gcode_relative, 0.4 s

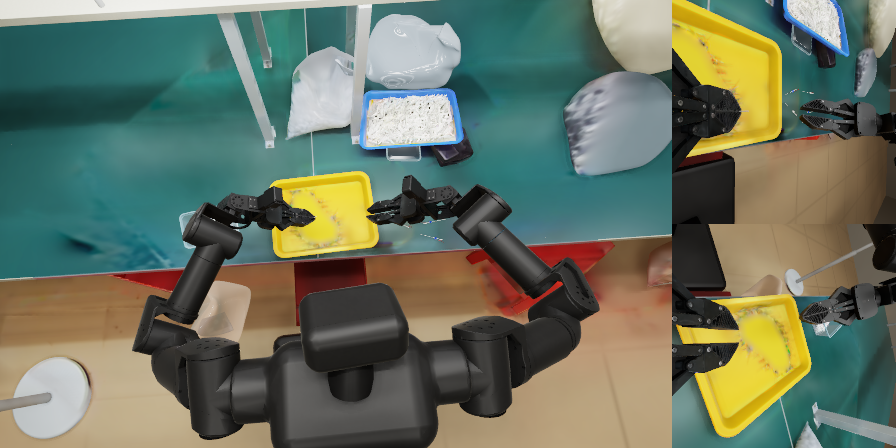R 422 -112 133, 11 79 -60, 97 -23 -12, 18. L 414 71 140, 1 -80 -61, -100 -3 2, 0. Camera 56 14 1231, 30 -2 -96, -7 -100 -1

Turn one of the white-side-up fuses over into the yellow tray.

T1 G91 G1 X-3.5 Y-57.3 Z-22.8 A-20.6 B4.6 C-6.4 S18.1
T2 G91 G1 X-7.9 Y7.8 Z-38.6 A21.3 B0.3 C0.6 S0.0
